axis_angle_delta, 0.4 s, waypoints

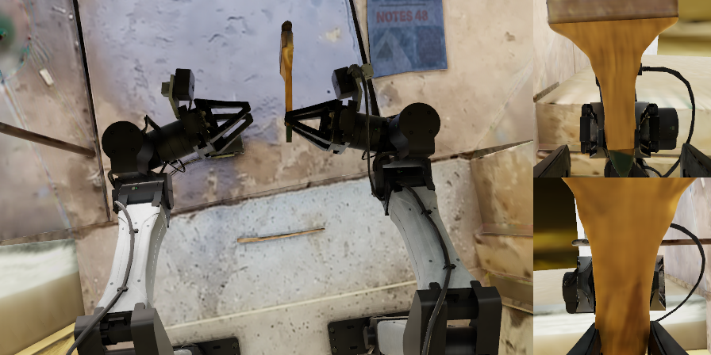R 403 -68 251, 33 94 -1, -3 0 -100, 27. L 423 11 253, 23 -97 0, 4 1 100, 59. Camera 244 -6 963, 10 -1 -99, -15 -99 -1

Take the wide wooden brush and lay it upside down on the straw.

right position: 0.0 0.0 0.0; rotation: 0.31 0.94 -0.10 0.1; gripper: 0.0
left position: 1.9 -6.7 -0.5; rotation: 0.22 0.90 0.38 1.0; gripper: 5.4
